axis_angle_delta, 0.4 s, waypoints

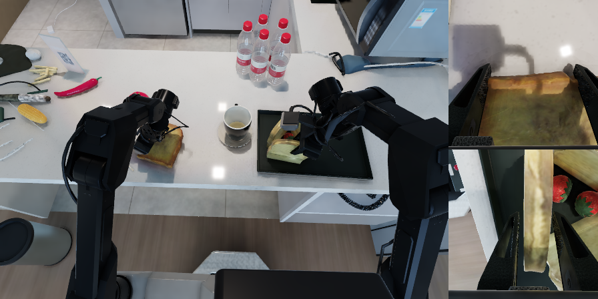R 390 -147 90, 6 36 -93, 98 -18 0, 30. L 430 321 19, 16 48 -86, 95 -32 0, 79. Camera 73 45 693, 45 2 -89, 4 -100 0

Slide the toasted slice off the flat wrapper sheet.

right position: 0.0 0.0 0.0; gripper: 3.0
left position: -0.9 -5.2 0.0; rotation: -0.03 0.01 -1.00 5.5; gripper: 8.0
